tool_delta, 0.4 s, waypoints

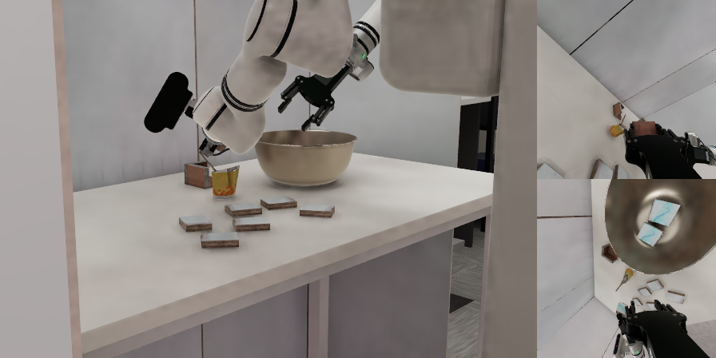R 52 165 1371, -64 68 -35, 76 54 -35, 52. L -88 184 1271, -9 20 98, 51 -83 22, 56. Camera 326, 0 21 98, 100 0 0

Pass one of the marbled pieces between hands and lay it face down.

R591497484468546422499 L556415518536482553494
